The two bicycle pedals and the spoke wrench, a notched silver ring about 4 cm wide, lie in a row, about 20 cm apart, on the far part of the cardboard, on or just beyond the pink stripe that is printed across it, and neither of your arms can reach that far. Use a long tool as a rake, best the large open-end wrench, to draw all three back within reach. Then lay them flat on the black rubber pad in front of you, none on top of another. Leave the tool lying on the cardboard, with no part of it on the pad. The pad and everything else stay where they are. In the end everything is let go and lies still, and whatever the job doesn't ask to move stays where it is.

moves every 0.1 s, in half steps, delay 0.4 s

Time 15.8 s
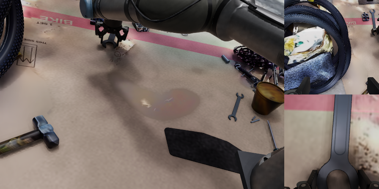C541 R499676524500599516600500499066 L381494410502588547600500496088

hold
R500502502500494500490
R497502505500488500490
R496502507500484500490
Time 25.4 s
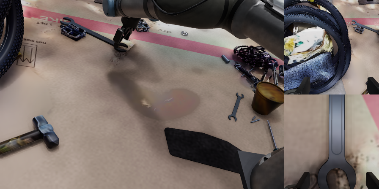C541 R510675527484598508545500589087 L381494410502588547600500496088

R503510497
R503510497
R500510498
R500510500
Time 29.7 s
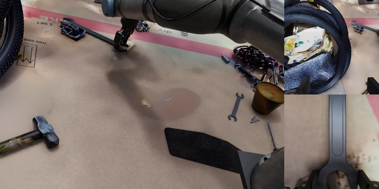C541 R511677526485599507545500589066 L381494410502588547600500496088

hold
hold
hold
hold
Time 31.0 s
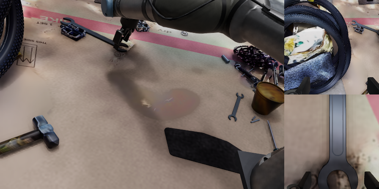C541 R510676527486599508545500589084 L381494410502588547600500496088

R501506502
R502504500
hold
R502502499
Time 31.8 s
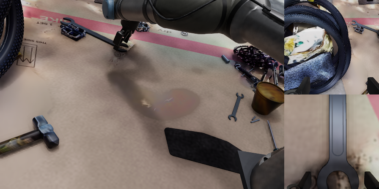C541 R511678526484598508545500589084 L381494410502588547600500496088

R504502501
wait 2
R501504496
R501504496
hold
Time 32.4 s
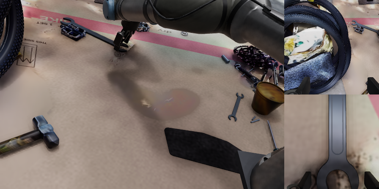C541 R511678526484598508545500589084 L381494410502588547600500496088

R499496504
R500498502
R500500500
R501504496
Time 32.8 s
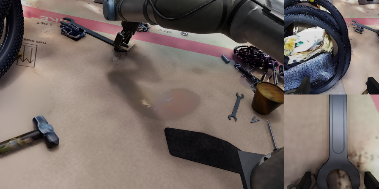C541 R511679526484598508545500589084 L381494410502588547600500496088

hold
hold
hold
hold
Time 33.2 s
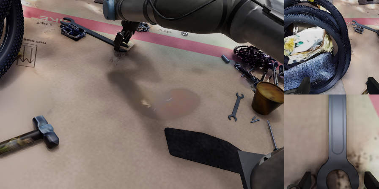C541 R511679526484598508545500589084 L381494410502588547600500496088

R500496502
R498496501
hold
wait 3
R500500500500500500460
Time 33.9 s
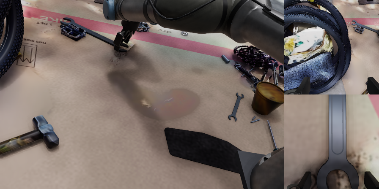C541 R511678526484598508545500589084 L381494410502588547600500496088

R500500500500500500460
R500500500500500500460
R500500500500500500460
R500500500500500500460
R500500500500500500460
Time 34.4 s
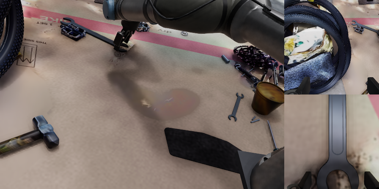C541 R511678526484598508545500589067 L381494410502588547600500496088

R500500500500500500460
hold
hold
hold
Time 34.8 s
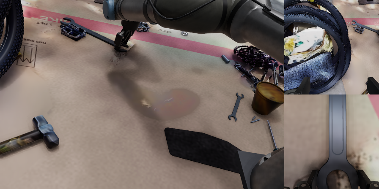C541 R511678526484598508545500589066 L381494410502588547600500496088

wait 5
R500494500499500498490
R500490500
R501490496499500496490
R500494490
R501496488
R499498485
R499498485
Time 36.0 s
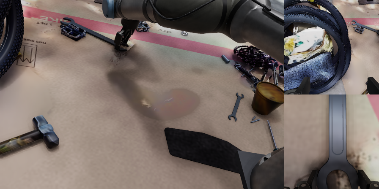C541 R511677526485599507545500589066 L381494410502588547600500496088

R498498483
R499498479500498500490
R500498475
R501498471
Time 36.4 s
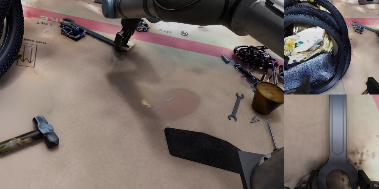C541 R511677523486599507545500589066 L381494410502588547600500496088

R499498471
R499498471500498500490
R499498469
R499498469
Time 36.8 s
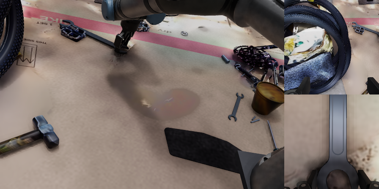C541 R511677519486599507544500590066 L381494410502588547600500496088

R499500469500496500490
R499500469
R500500467
R499498469
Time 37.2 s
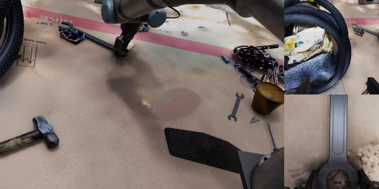C541 R511676513486599507544500590066 L381494410502588547600500496088

R499498469
R499498469500498500490
R499500469
R499500469
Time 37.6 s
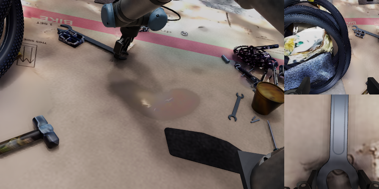C541 R512676507486599507542500591066 L381494410502588547600500496088

R499500469500498500490
R500498467
R499498469500496500490
R500498467
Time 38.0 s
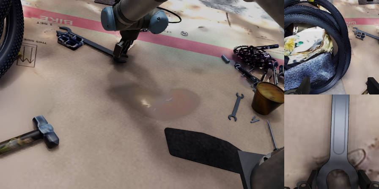C541 R512676502486599507542500591066 L381494410502588547600500496088

R499500469
R499500469
R499500469
R500500467500498500490
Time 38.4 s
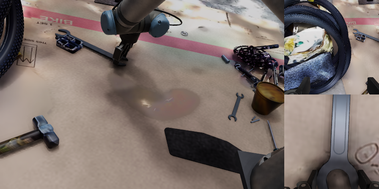C541 R512676496486599506540500592066 L381494410502588547600500496088

R501500469
R501498480
R500498484
R498500481500498502490
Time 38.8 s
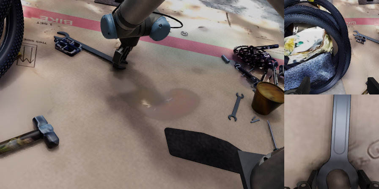C541 R512676490486599506540500592066 L381494410502588547600500496088

R499500479
R499500479
R500498484
R500500484
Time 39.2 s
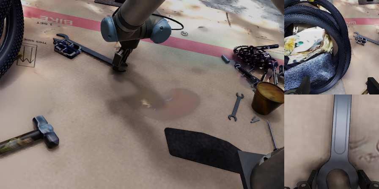C541 R512676486486599506539500592066 L381494410502588547600500496088

R499500485500498500490
R498500489
R500500492
R500500492
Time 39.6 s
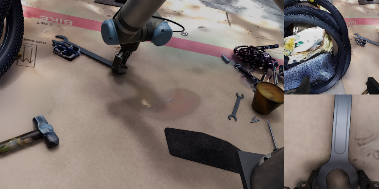C541 R512676483485599506539500592066 L381494410502588547600500496088

R500500490
R498498489
R498498489
R500500492
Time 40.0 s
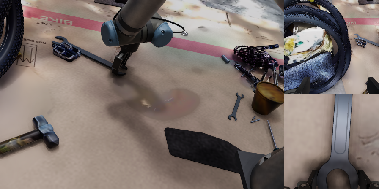C541 R512676481485599506538500592066 L381494410502588547600500496088

R500500492
R499500494
R499500494
R499500496
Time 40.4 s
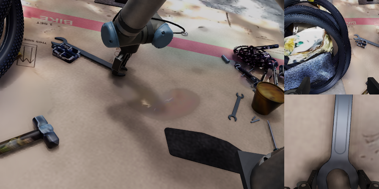C541 R512676480485599506538500592066 L381494410502588547600500496088

R499500494
R499500494500498500490
R499500494
R499500494
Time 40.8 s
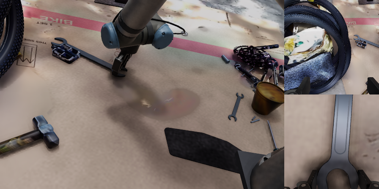C541 R512676479485599506538500592066 L381494410502588547600500496088

R499500494
R499500494
R499500494
R499500494
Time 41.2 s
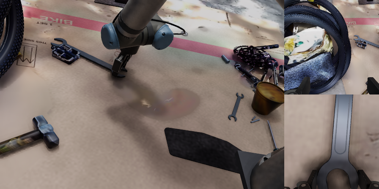C541 R512676478485599506538500593066 L381494410502588547600500496088

hold
hold
hold
hold
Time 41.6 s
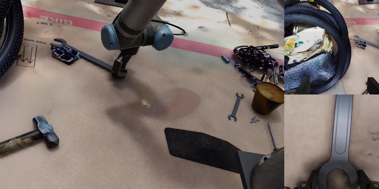C541 R512676477485599506537500593066 L381494410502588547600500496088

R511500498500504500490
R523500499500508500490
R533500502500512500490
R536498504500512500490
R534498504500514500490
R534498502500514500490
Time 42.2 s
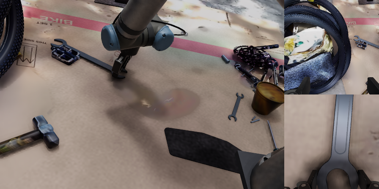C541 R513676476485599506539501592066 L381494410502588547600500496088

R534500502500514500490
R534500504500512500490
R534500504500512498490
R534500504502512499490
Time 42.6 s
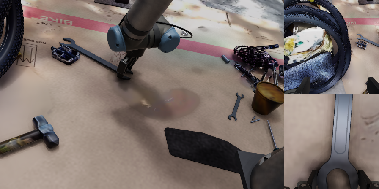C541 R519676476486599507546501589066 L381494410502588547600500496088

R534500504502514500490
R534500504500514500490
R534498504500514500490
R534498502500512500490
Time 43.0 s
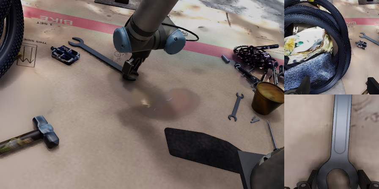C541 R525676477487599508553500585066 L381494410502588547600500496088

R534500504500512500490
R532500503500512500490
R534500504500514500490
R536498504500514500490
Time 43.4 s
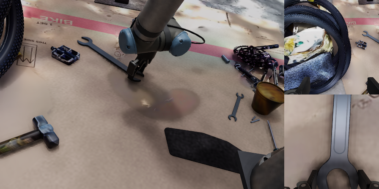C541 R531676477487599509560500580066 L381494410502588547600500496088

R535498506500514500490
R532500505500512500490
R530500503500512500490
R530500503500512500490
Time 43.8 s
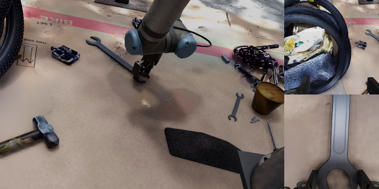C541 R536676477488599510566501575066 L381494410502588547600500496088

R532500503500512500490
R534500506502512500490
R532498505502512500490
R532498505500512500490
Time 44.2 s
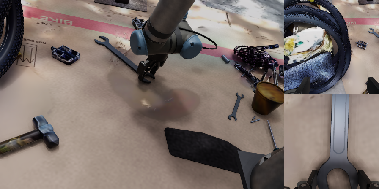C541 R542676478489599510571501570066 L381494410502588547600500496088

R531498507500512500490
R532500505500512500490
R531500507500512500490
R532500505500512500490
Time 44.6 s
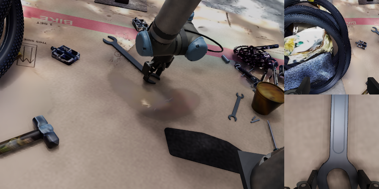C541 R547676478489599512576501565066 L381494410502588547600500496088

R531500507500514500490
R529500507500514498490
R529500509500514498490
R529500507500512500490
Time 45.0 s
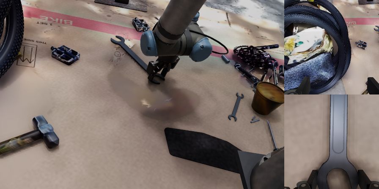C541 R552676479490599512580501559066 L381494410502588547600500496088

R531500509500512500490
R529500509500512500490
R528500511500512500490
R527502508500514500490
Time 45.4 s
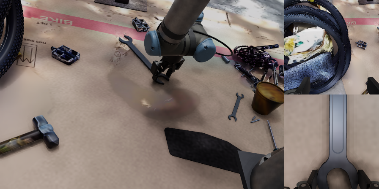C541 R557676480492599513585500553066 L381494410502588547600500496088

R527502508500514500490
R527504508500514500490
R529504509500512500490
R526504510500512500490
